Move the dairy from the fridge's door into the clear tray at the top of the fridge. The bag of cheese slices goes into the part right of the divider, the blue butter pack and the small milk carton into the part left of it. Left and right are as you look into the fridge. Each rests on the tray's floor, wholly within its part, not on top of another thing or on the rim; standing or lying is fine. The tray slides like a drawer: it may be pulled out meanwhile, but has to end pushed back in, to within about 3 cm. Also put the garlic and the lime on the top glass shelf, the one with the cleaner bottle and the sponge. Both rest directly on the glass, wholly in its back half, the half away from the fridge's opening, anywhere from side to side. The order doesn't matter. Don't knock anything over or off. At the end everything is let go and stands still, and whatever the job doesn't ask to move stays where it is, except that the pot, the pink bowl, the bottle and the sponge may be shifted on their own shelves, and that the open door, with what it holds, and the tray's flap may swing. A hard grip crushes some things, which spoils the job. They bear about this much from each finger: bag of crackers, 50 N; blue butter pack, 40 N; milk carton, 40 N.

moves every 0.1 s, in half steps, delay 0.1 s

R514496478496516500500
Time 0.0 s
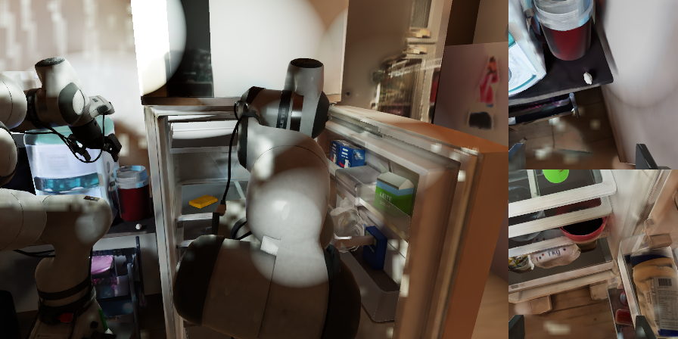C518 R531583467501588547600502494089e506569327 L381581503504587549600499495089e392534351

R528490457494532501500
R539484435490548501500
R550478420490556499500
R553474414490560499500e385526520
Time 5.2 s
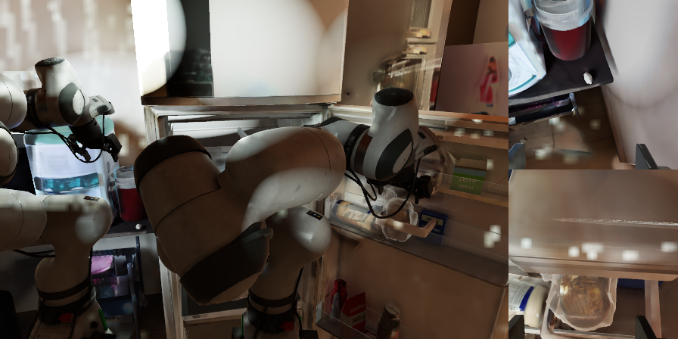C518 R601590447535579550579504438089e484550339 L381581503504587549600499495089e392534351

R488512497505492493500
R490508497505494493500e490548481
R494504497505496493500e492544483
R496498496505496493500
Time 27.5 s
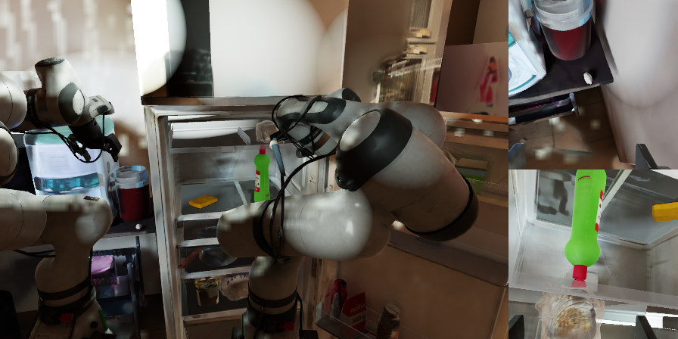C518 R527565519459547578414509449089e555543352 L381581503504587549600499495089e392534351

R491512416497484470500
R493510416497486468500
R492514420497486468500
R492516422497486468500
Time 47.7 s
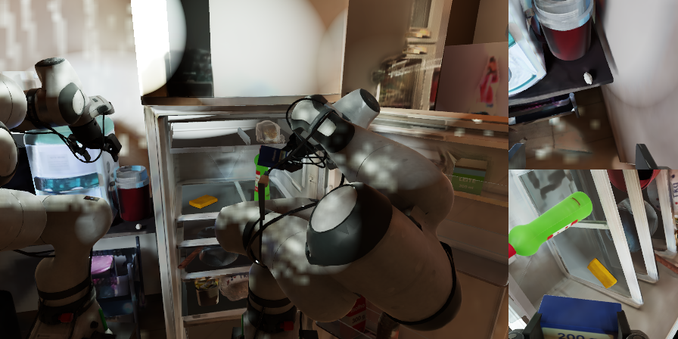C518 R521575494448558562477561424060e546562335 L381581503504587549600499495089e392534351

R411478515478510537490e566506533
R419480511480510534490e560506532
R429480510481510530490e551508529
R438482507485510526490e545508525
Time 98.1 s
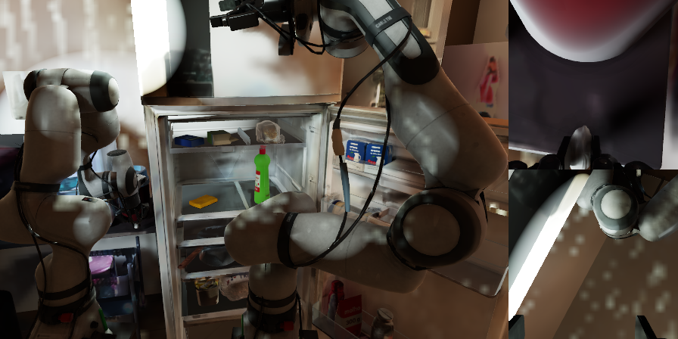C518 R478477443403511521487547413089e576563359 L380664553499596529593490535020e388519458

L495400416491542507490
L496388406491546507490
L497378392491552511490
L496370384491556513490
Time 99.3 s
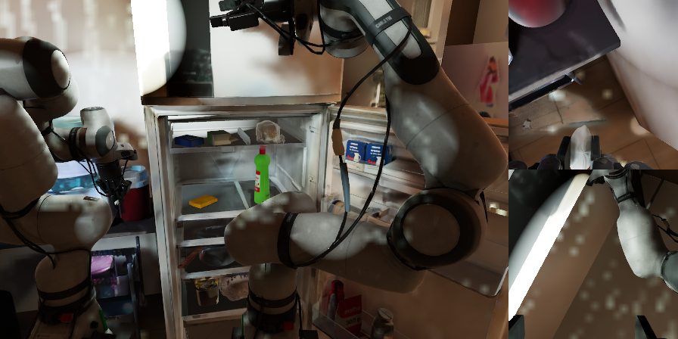C518 R478477443403511521487547413089e576563359 L380622520501597524596506472020e389507399

L501386379507552527490
L506394383507552529490
L510400386507550531490
L515408392508550533490
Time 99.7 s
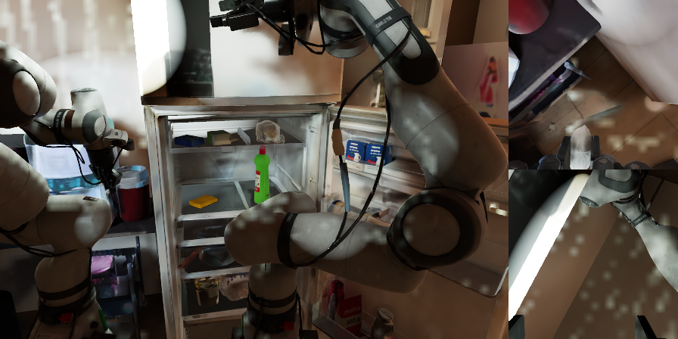C518 R478477443403512521487547413089e576563359 L381605504496596527582519447020e389519369

L515414398508548535490
L518420404510546537490
L519424410510544539490
L521430417508544541490
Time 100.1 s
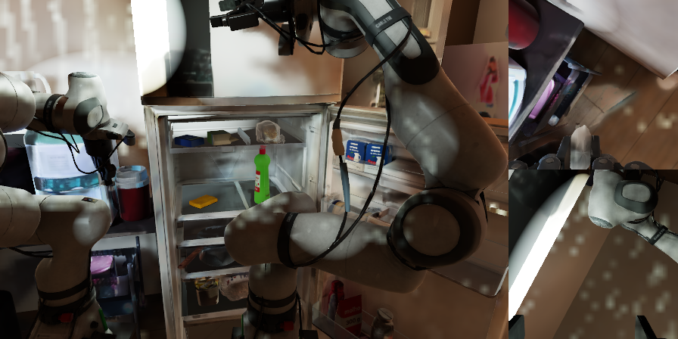C518 R478477443403512521487547413089e576563359 L385594494490594533567531432020e387533352

L522436423509542543490
L527442431509540545490
L530448439509538547490
L532454446507538550490
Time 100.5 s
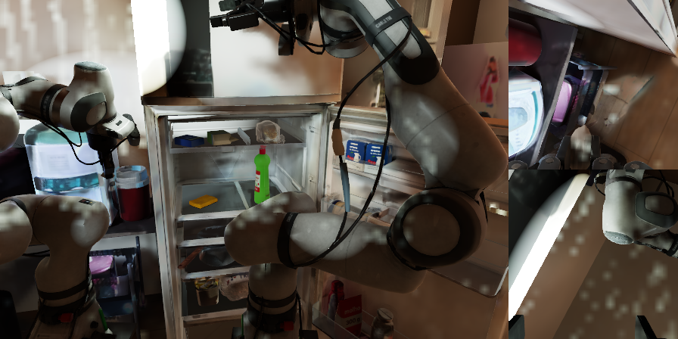C518 R478477443403512521487547413089e576563359 L391585485481589541544545422020e381548342

L535458454507536550490
L538464462505534550490e438530499
L543466467506534552490e439512509
L547468473506532552490
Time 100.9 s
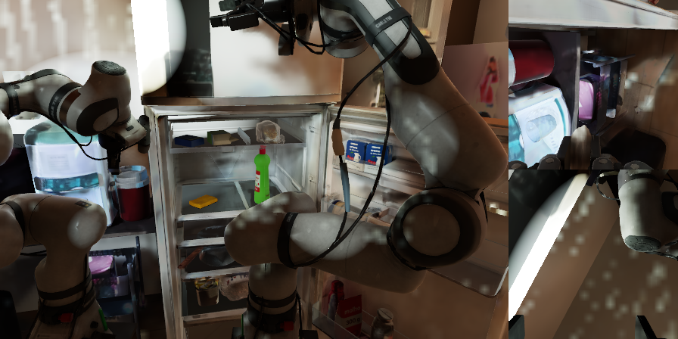C518 R478477443403512521487547413089e576563359 L400580480472582549518555419020e373555340

L552468476504532552490
L554472482504530554490
L557474486504530554490
L564478493502530556490
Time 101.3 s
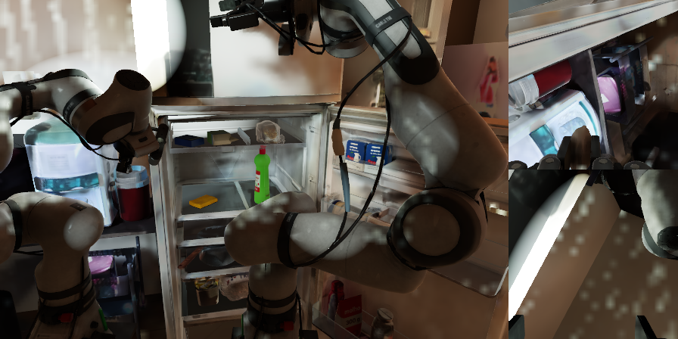C518 R478477443403512521487547413089e576563359 L409578478465573559492560421020e367555341

L568482499502530556490
L575486504502532554490
L579490510502532554490e517418542
L580496516500532554490e525416544
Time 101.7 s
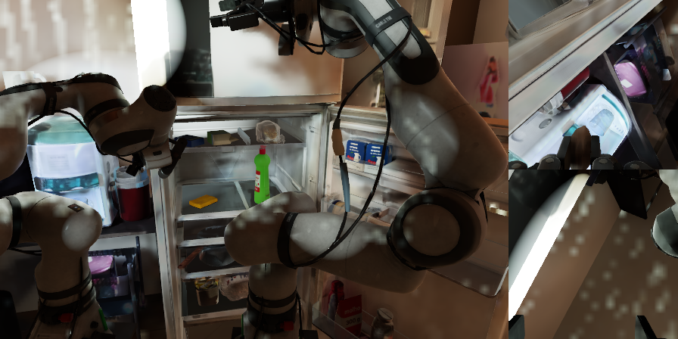C518 R478477443403512521487547413089e576563359 L418577477458562566466557425020e367550344

L582500517500532554490
L583506521498532555490
L583508525498532555490
L580510530496532555490
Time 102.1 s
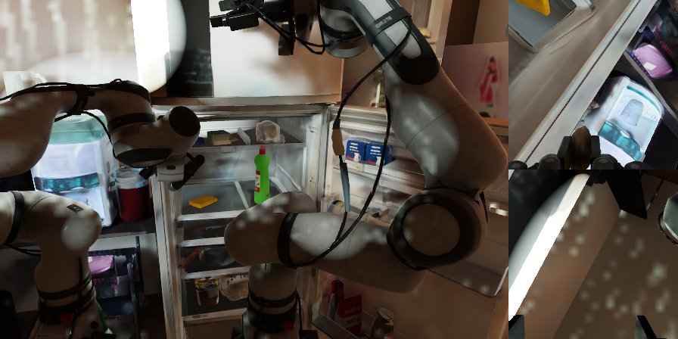C518 R478477443403512521487547413089e576563359 L431579480456550575440546435020e371541349

L574512536496530555490
L569514543494528557490
L566516549494526557490
L562518556492526557490
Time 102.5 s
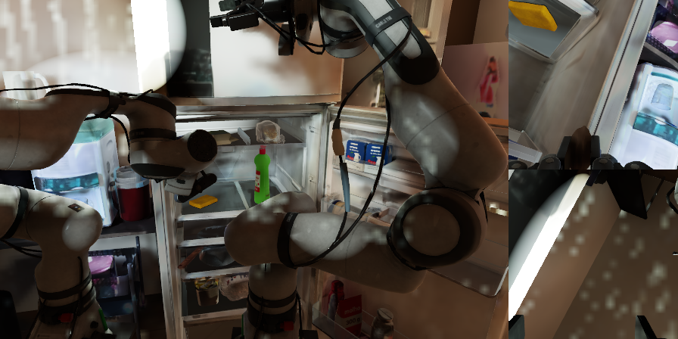C518 R478477443403512521487547413089e576563359 L439583484457541580423531444020e377533353

L558520558492526555490
L555522561490526555490
L553524563490524555490e584444568
L549524563490524555490e582446570
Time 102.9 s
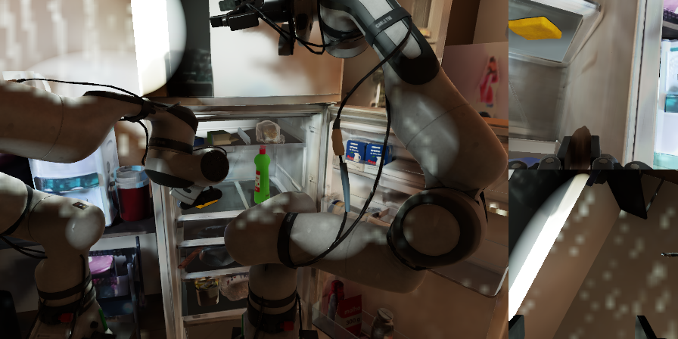C518 R478477443403512521487547413089e576563359 L446588492459532585411505455020e389526360

L549526565488524556490
L547528563488524556490
L547528563488524556490
L545528562488524556490
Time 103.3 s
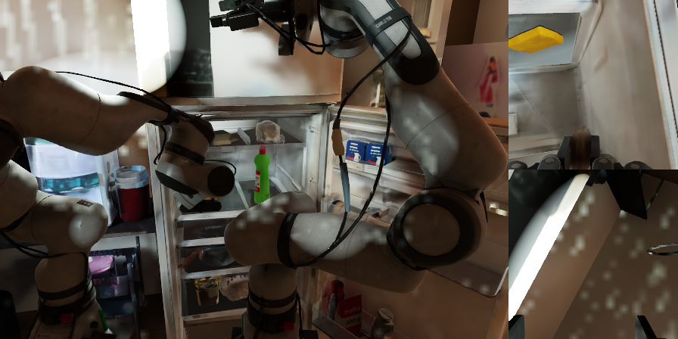C518 R478477443403512521487547413089e576563359 L450592499462527588408483465020e398521367

L545528560488524554490
L545528560488524554490
L544528558488524554490
L544528558488526554490
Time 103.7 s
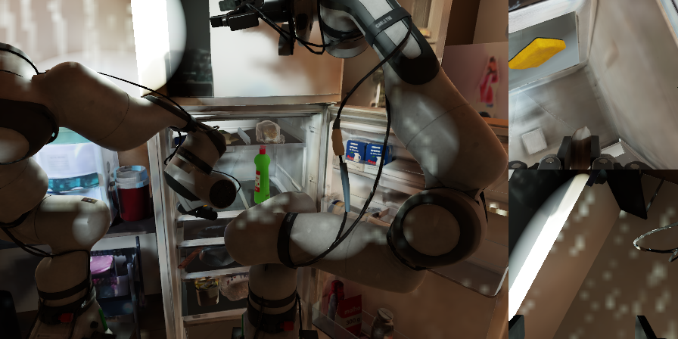C518 R478477443403512521487547413089e576563359 L454598507466523591412458478020e406517375

L542528556487526552490
L540526556487524552490
L540524554489524551490
L542524554489524551490
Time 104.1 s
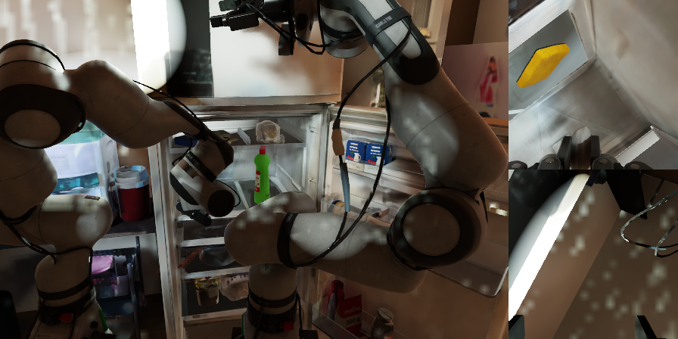C518 R478477443403512521487547413089e576563359 L458605514472521594425434493020e413514386

L540522554489524551490
L540520554489524551490
L538518554489524551490
L533506545494518537490
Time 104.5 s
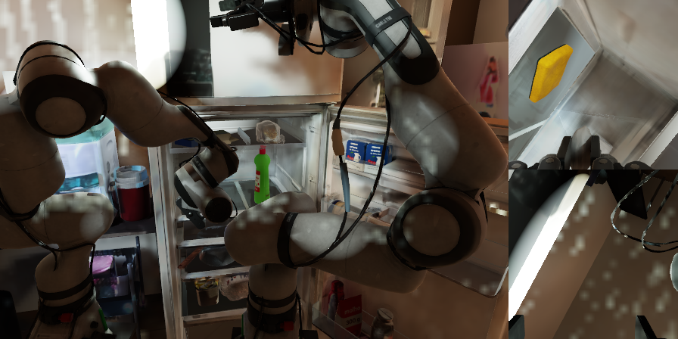C518 R478477443403512521487547413089e576563359 L461610519477521595442419504020e417513394

L532504541495518533490
L532500539497518530490
L534500537497516530490
L530494533499512524490
